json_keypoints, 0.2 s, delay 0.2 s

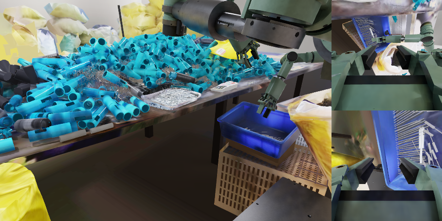R 381 -342 -110, 7 51 -86, -14 -85 -51, 54. L 410 -218 173, -14 -63 -76, -17 -74 65, 42. Camera -139 767 329, 71 -61 -35, -65 -76 0
{"right": {"points": [371.8, -403.1, -7.3, 386.0, -311.2, -91.6, 375.5, -373.5, -129.2]}, "left": {"points": [426.8, -142.3, 264.1, 404.7, -241.4, 192.9, 415.2, -195.2, 152.6]}}

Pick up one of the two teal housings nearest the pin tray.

{"right": {"points": [353.8, -401.8, 72.0, 375.4, -296.1, 7.2, 364.3, -351.4, -42.8]}, "left": {"points": [423.6, -143.7, 259.4, 400.8, -243.2, 188.5, 411.7, -195.1, 146.9]}}
